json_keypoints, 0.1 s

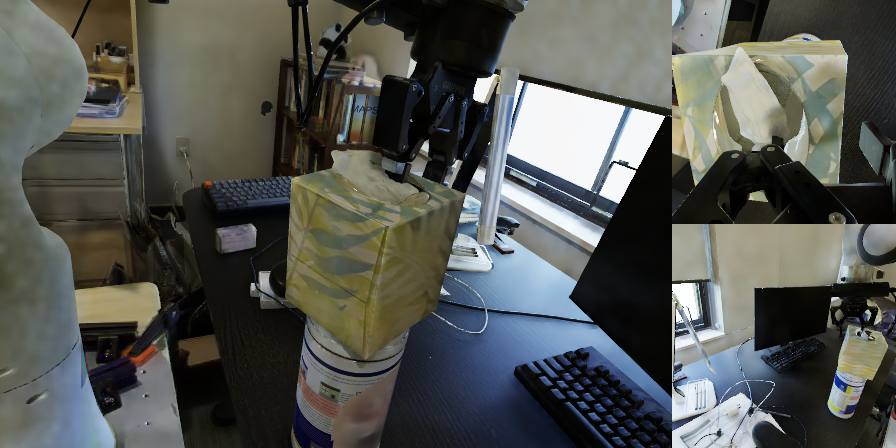R 340 -25 325, -16 -6 -99, 94 30 -17, 60. Camera 91 -337 467, 44 79 -43, 89 -43 13
{"arm": {"points": [359.3, -17.4, 443.7, 302.8, -36.9, 332.3, 377.4, -12.8, 318.6]}}

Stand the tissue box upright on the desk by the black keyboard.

{"arm": {"points": [356.8, -15.1, 429.7, 303.0, -33.9, 316.7, 378.1, -8.1, 305.2]}}
